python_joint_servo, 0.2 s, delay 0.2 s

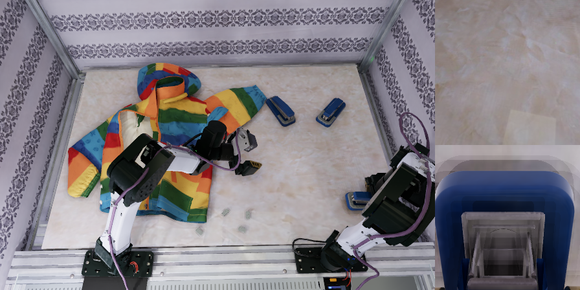R joints -44 89 49 -52 0 47, 169 -465 25, -3 2 -100, -100 0 3, 56. L joints -39 122 62 32 36 17, 327 -110 53, 14 -91 -39, -99 -16 1, 84. Camera -150 8 953, 49 1 -87, -2 -100 -1
right.servo_j([-0.769, 1.549, 0.852, -0.906, -0.006, 0.817])
right.gripper.move(0.056)
left.servo_j([-0.683, 2.131, 1.089, 0.553, 0.635, 0.301])
left.gripper.move(0.084)

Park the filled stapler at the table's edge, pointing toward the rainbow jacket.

right.servo_j([-0.776, 1.549, 0.840, -0.868, -0.018, 0.809])
right.gripper.move(0.040)
